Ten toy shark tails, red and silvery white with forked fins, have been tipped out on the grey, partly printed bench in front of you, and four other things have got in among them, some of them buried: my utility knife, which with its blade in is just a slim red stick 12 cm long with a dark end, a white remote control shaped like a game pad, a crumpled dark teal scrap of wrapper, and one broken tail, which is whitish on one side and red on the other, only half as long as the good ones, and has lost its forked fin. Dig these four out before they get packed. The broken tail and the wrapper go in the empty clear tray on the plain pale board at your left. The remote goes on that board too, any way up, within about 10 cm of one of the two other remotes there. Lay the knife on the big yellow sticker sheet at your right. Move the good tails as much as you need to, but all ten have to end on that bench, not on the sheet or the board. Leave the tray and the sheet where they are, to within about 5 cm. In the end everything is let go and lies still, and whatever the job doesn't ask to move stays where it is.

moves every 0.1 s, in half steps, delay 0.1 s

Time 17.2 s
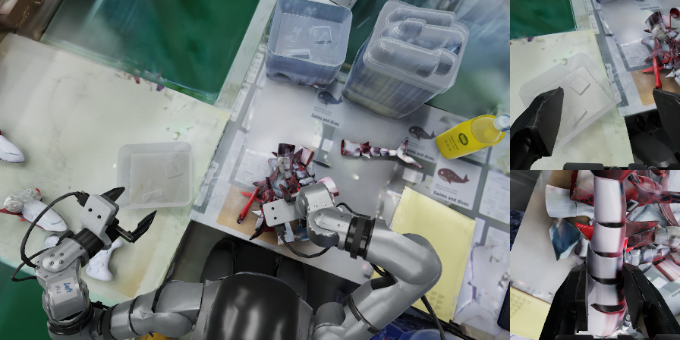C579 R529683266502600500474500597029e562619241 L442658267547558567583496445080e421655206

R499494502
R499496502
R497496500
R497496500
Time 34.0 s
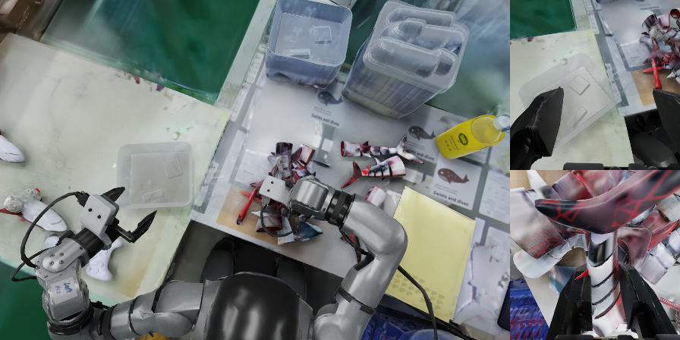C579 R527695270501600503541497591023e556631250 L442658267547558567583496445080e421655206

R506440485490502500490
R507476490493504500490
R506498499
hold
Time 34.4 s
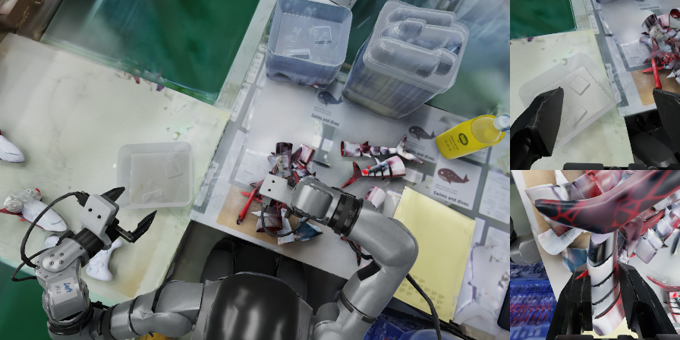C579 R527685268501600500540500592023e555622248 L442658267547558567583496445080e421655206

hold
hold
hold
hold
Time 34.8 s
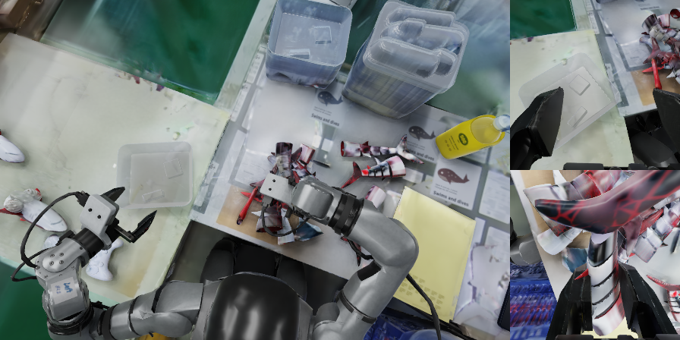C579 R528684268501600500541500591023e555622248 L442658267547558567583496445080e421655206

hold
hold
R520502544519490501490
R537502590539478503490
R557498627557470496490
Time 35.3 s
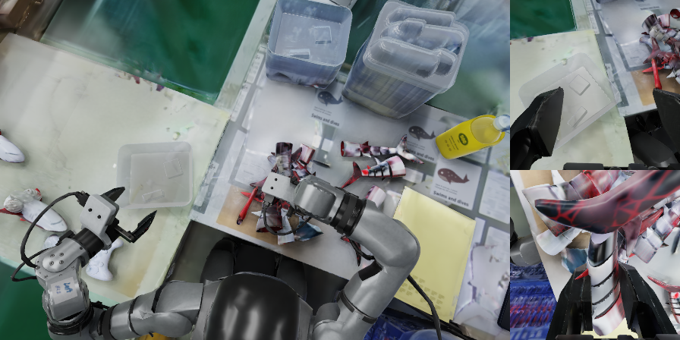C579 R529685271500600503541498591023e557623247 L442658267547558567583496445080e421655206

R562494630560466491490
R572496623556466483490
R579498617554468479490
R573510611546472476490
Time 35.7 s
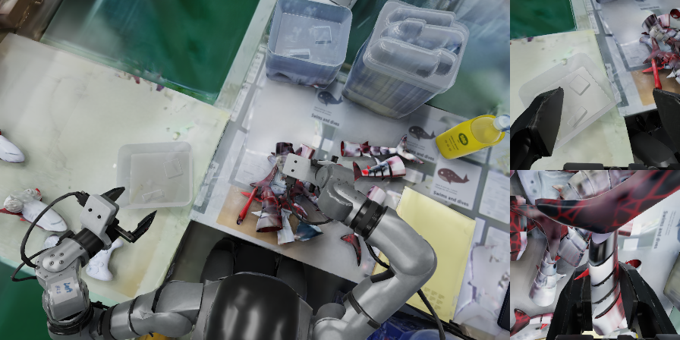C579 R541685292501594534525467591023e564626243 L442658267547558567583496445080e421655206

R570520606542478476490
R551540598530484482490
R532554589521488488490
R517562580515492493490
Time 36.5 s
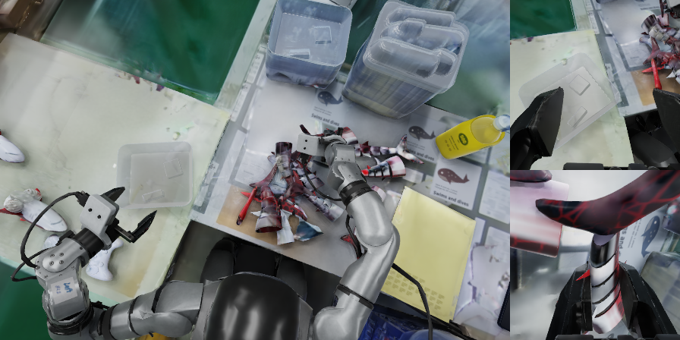C579 R553706319505584554509446584023e558646251 L442658267547558567583496445080e421655206

R511510525
R507496517505498496520
R503494510502498497520
R502494504502498497517
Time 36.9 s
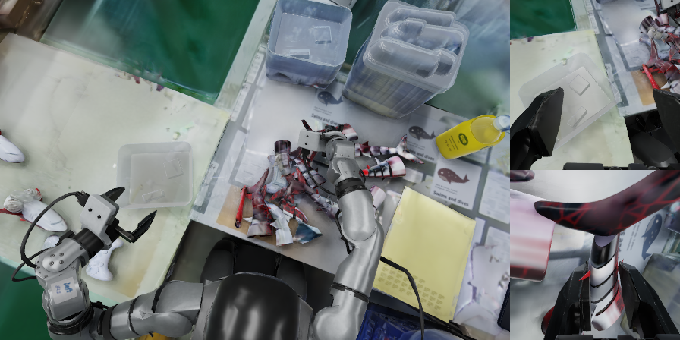C579 R554708322505583555509444583032e554651253 L442658267547558567583496445080e421655206

R500494503
R498496503
R500494503
R500494503
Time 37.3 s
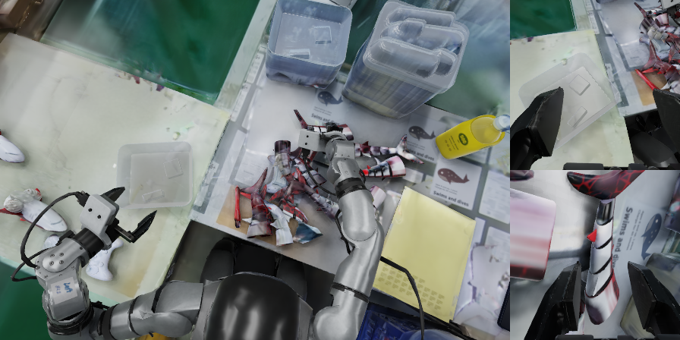C579 R554708322506583555509444583041e554651253 L442658267547558567583496445080e421655206

R499494504
R500496503
hold
hold
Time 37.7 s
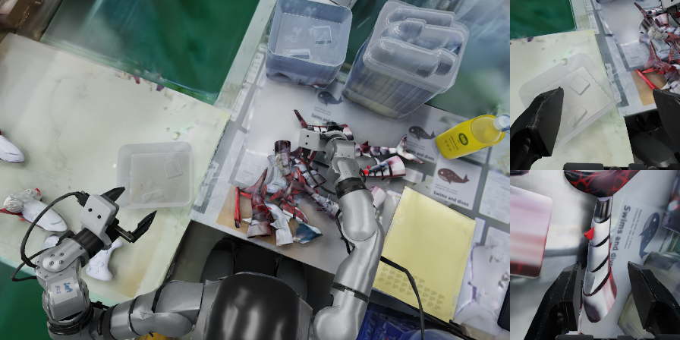C579 R555708322506583556508444582041e554650252 L442658267547558567583496445080e421655206

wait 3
R496470478
R496440458
R491424437
R475432431493498503500
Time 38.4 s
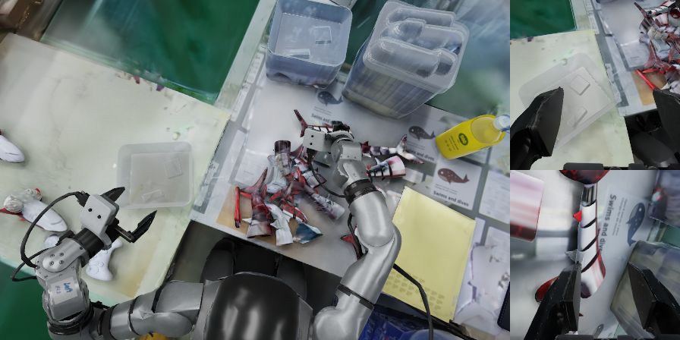C579 R556699320508581558507441581041e560642250 L442658267547558567583496445080e421655206

R467440430489482495500
R458446431484466484500
R452470444480446476500
R452486456479436471500
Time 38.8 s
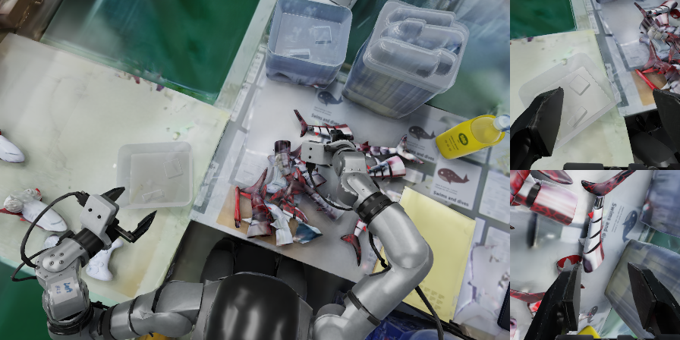C579 R551686309505584555494446584041e565630244 L442658267547558567583496445080e421655206

R454502468478432469500
R457504474480432469500
R457510477482430470500
R458508480484428471500
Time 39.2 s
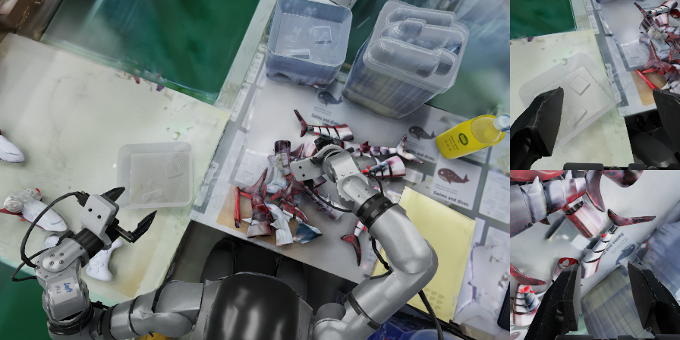C579 R543686303501589545453460579041e564625243 L442658267547558567583496445080e421655206

R459508481484428474500
R461506479484428474500
R463506479485428477500
R463506479485428477500
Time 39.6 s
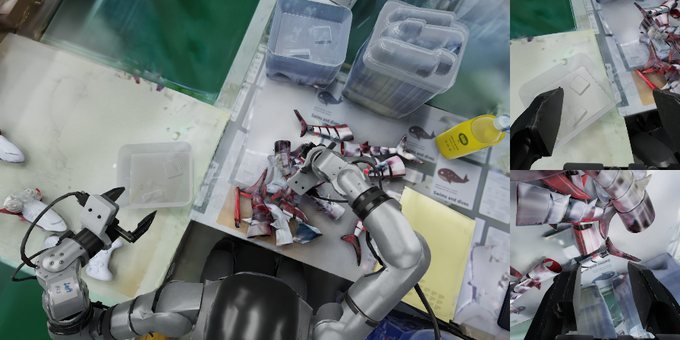C579 R536687299497593536418477553041e560624246 L442658267547558567583496445080e421655206

R463506479485428480500
R463504479487428481500
R467504477487428484500
R466502476487428484500
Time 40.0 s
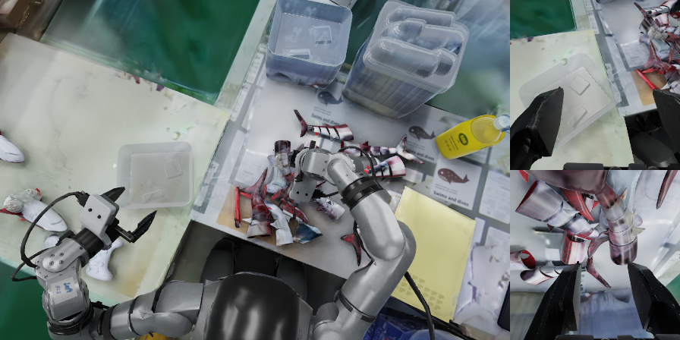C579 R529688295496596527401492514041e554625249 L442658267547558567583496445080e421655206

R467504477487428484500
R469502475486426485500
R483502486491454491500
R497498493496480495500
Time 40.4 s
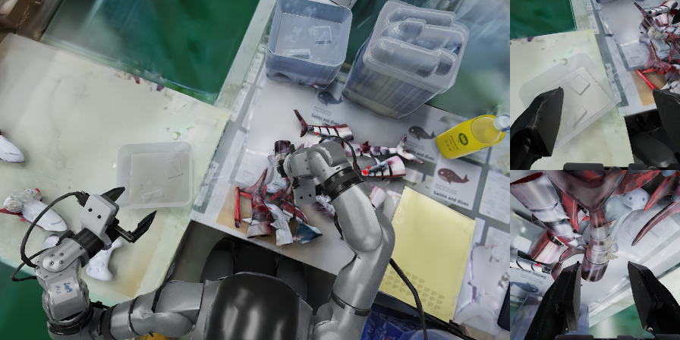C579 R523689291495598517404500471041e547625252 L442658267547558567583496445080e421655206

hold
hold
hold
hold
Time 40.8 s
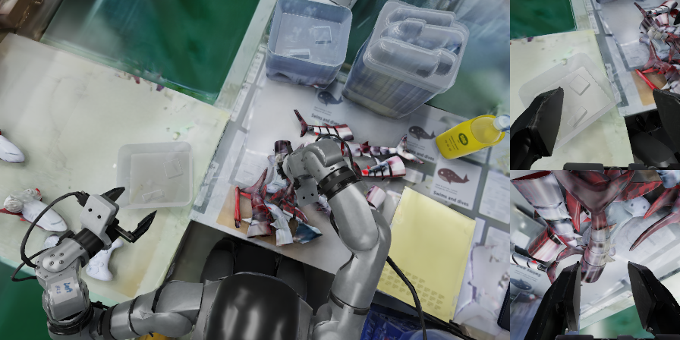C579 R523689290496599516406502466041e546626252 L442658267547558567583496445080e421655206

hold
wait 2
R500536510
R501570520
R497586525
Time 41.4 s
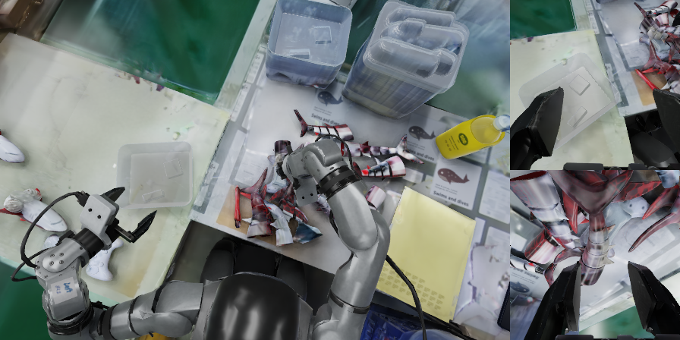C579 R523692291495599515406500466041e545628253 L442658267547558567583496445080e421655206

R497580525
R501562520
R501548516
R503526510
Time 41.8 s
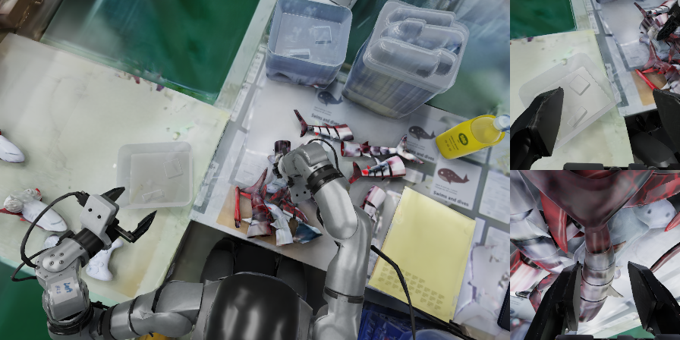C579 R522705294494599515406500466041e542637256 L442658267547558567583496445080e421655206

R504516505
R505506503501500498460
R503504502501500498460
R502506497498498499472
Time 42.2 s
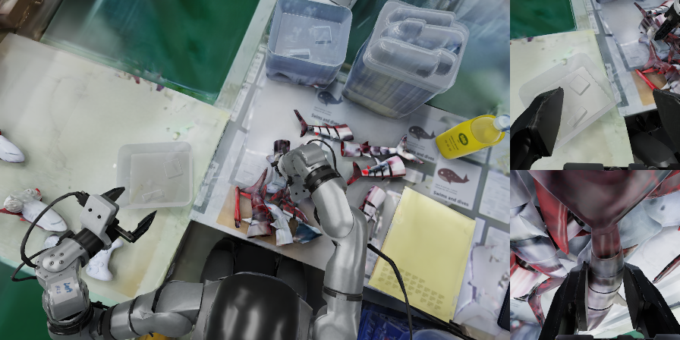C579 R522707295494598517406500467029e541639256 L442658267547558567583496445080e421655206

R501506496498498499472
R502506497498498499472
R502490494
R503476492
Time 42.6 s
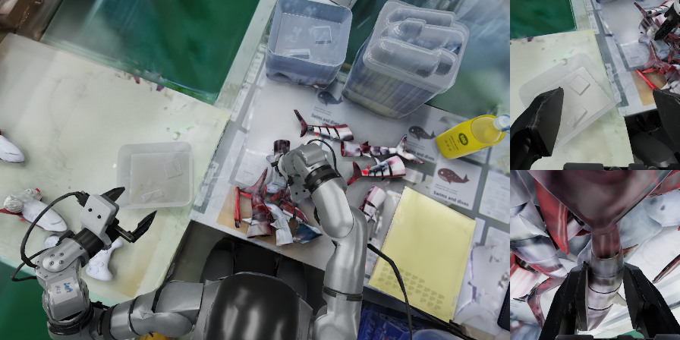C579 R522707295494598516406500466029e541638256 L442658267547558567583496445080e421655206

R503444485
R501418488
R498406482
R495408479
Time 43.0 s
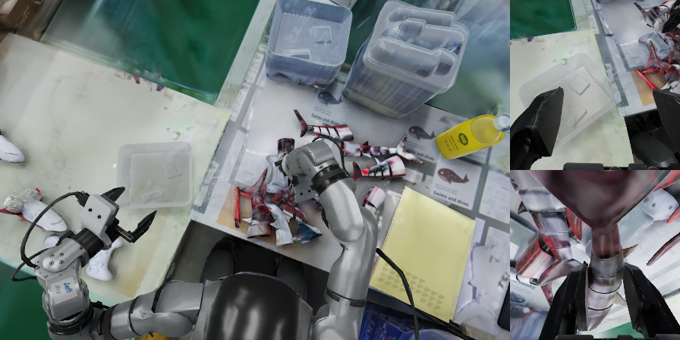C579 R524698294496598517406502466029e543632255 L442658267547558567583496445080e421655206

R494438484
R494470491
R495492497
R496492499
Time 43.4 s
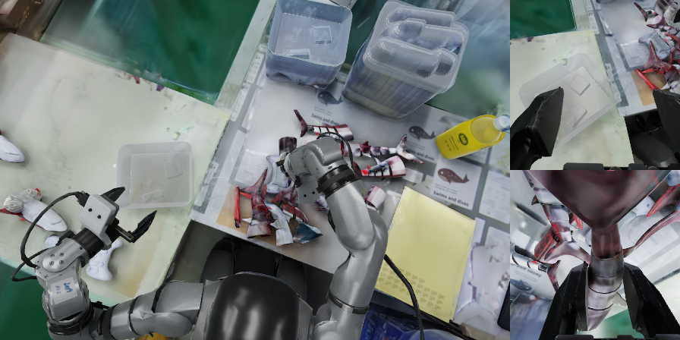C579 R524689291496599515406501466029e544626253 L442658267547558567583496445080e421655206

R494492501
R494492501
R496494502
R496496502
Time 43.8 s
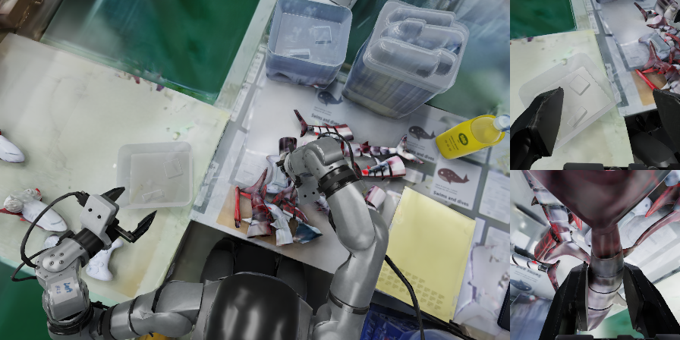C579 R524689291495599515406501466029e545626253 L442658267547558567583496445080e421655206

hold
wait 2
R491500506507524507490
R482500512514548515490
R472502512515564523490
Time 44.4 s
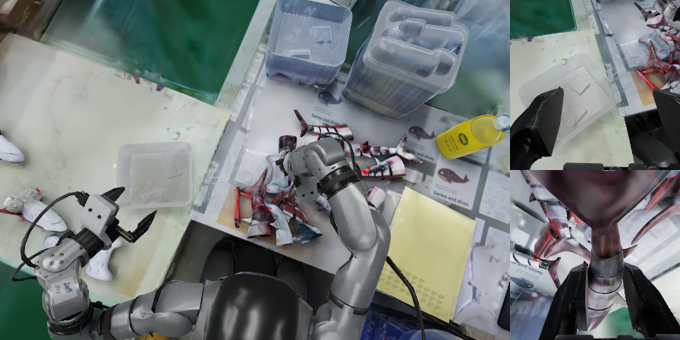C579 R523688293494598519404499473029e546625252 L442658267547558567583496445080e421655206

R466504510515568528490
R465504512514566532490
R468506514515566535490
R465508515512564538490
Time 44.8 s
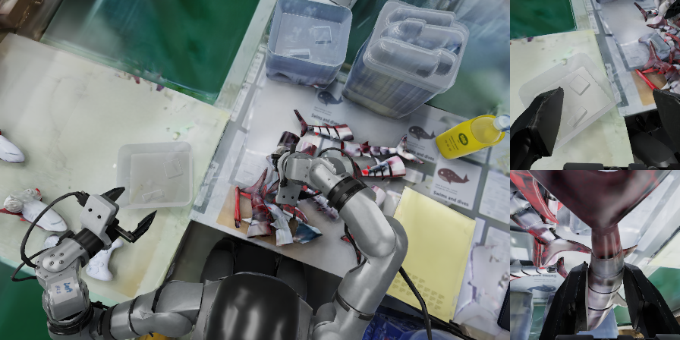C579 R519688295489594531401487506029e551624250 L442658267547558567583496445080e421655206

R466510517511564540490
R462514522512562543490
R460516525510562544490
R453534535509554543490
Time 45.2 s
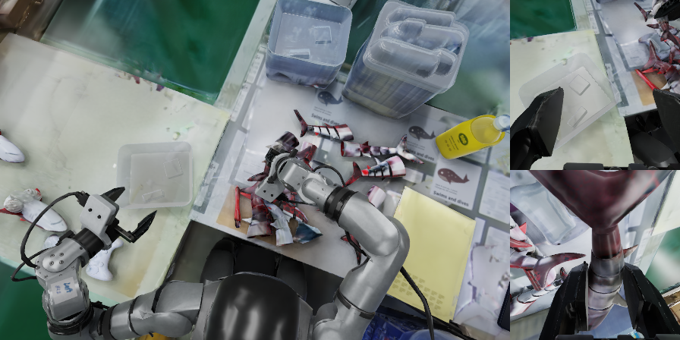C579 R513690299482588545419461543029e553628251 L442658267547558567583496445080e421655206

R453546545507548542490
R459560557506530529490
R469562564507516515490
R474554558507504505490
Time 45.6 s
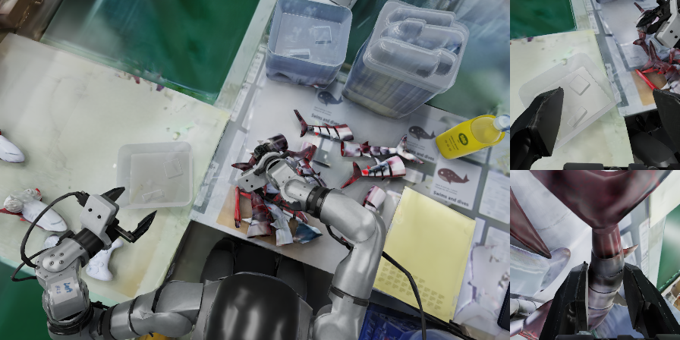C579 R505700305477583551441446561029e548639255 L442658267547558567583496445080e421655206

R482546549
R493528534
R495518521
R497508510503498500518
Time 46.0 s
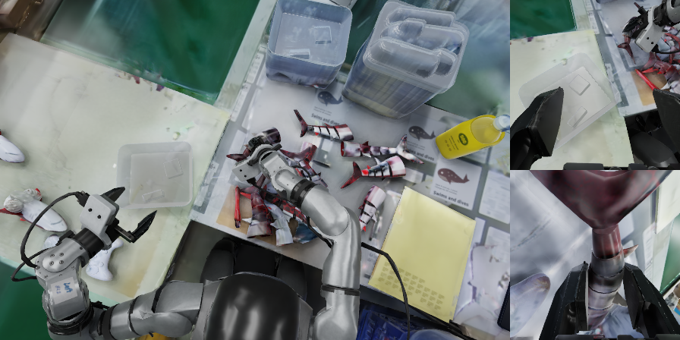C579 R502708313477582553443444561029e540647256 L442658267547558567583496445080e421655206

R496506502500496500518
R497504500500498500516
R495504497
R497504498
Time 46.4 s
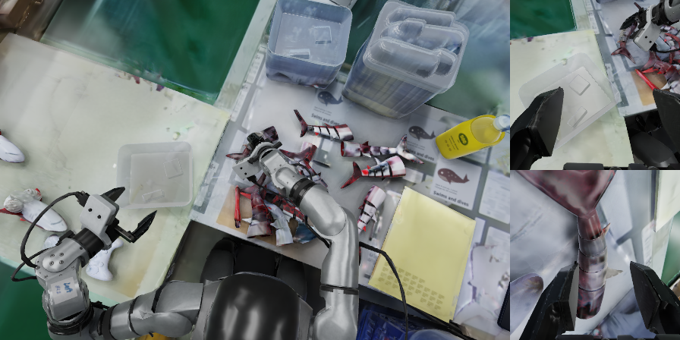C579 R502708314476581554443444560045e540648256 L442658267547558567583496445080e421655206

R495506497
R495504497
R497502498
hold
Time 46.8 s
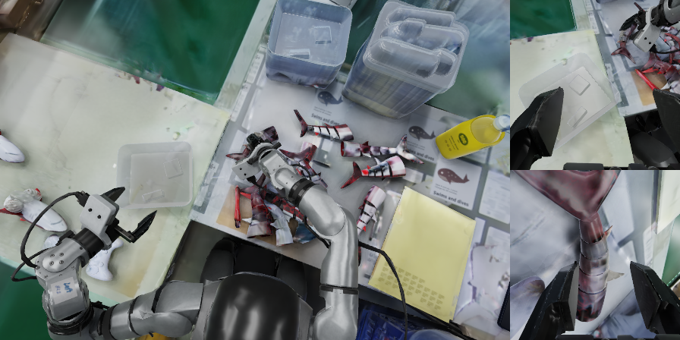C579 R502709314476581553443444560046e540648256 L442658267547558567583496445080e421655206

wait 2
R511470478500498500495
R520440458500498500495
R523418440
R511418429
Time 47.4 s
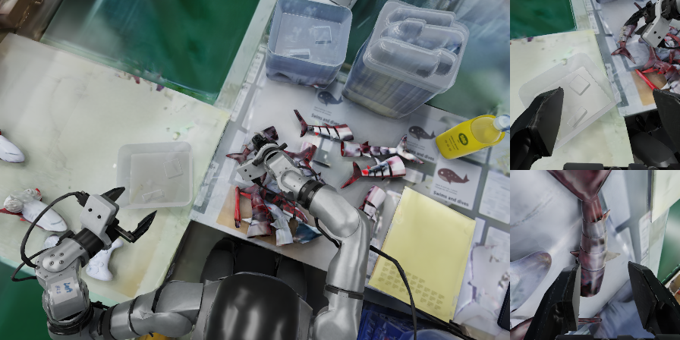C579 R506702311477581555442444559042e545642255 L442658267547558567583496445080e421655206

R493430414491486491500
R477438401487474481500
R454466392480456469500
R447488391478448462500
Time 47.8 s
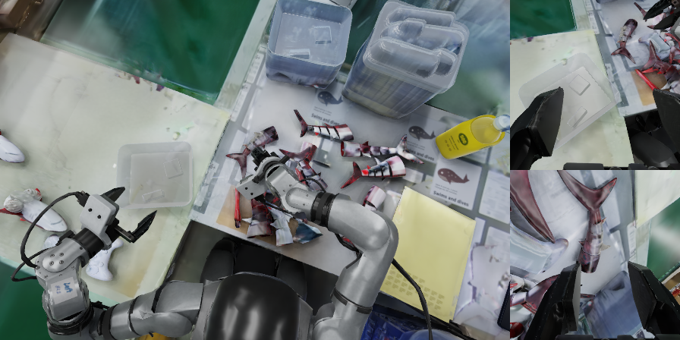C579 R504689297478584549432450554042e549628252 L442658267547558567583496445080e421655206

R445504395476440458491
R451506396477438457491
R460504401478438458494
R465502401478438458500
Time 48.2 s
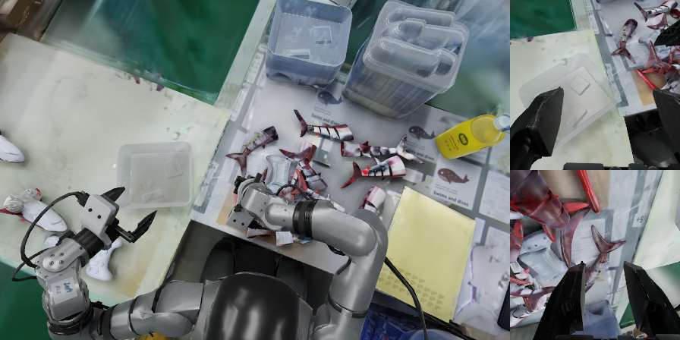C579 R495688278487594531407477530033e541621251 L442658267547558567583496445080e421655206

R475526421481446464500
R480550434482452470500
R492542467490472483500
R500520490496490492500
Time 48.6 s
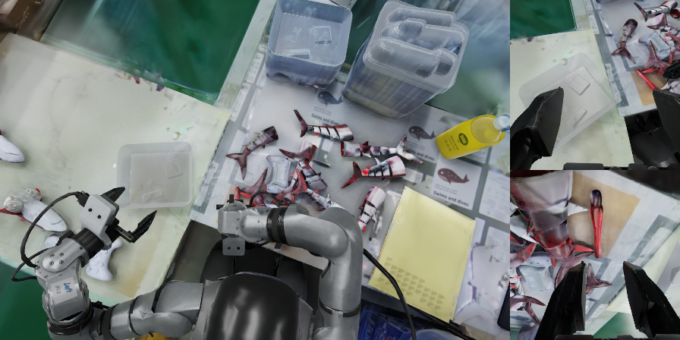C579 R490693264498598518400499499033e531621251 L442658267547558567583496445080e421655206

R505502503
R502502501
R503504500
hold
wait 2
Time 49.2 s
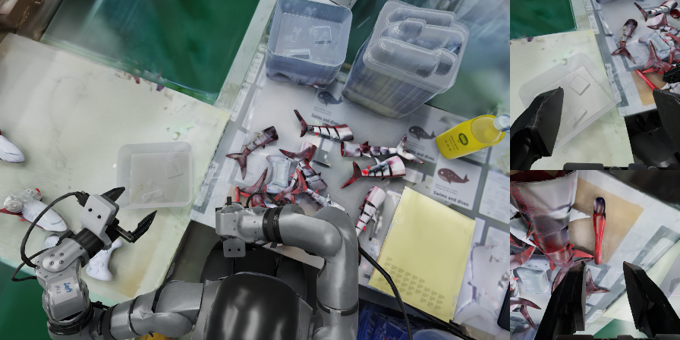C579 R490694263500598517400501496033e530622252 L442658267547558567583496445080e421655206

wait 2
R500536503
R501572508
R501590516
R501584523
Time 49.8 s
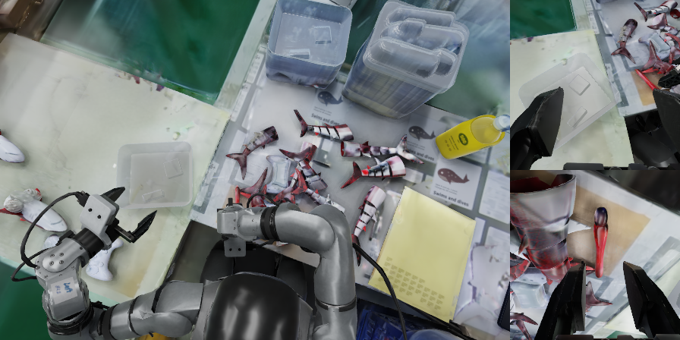C579 R490703263500599515400501497033e528627253 L442658267547558567583496445080e421655206

R501564523
R501550520
R501528516
R501516508
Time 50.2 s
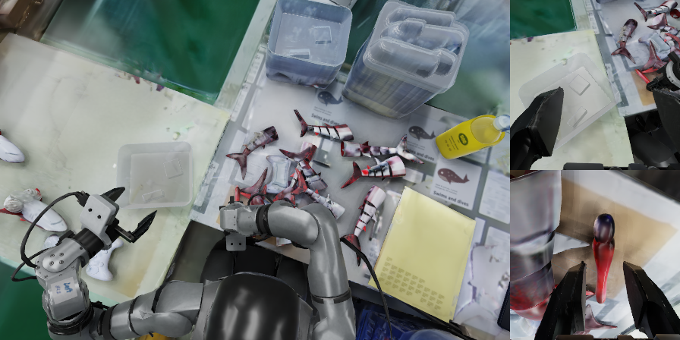C579 R490714266500599516400501497033e526635255 L442658267547558567583496445080e421655206

R502504504503498500468
R502504501501498498468
R501504498501498498482
R502504497498498499485
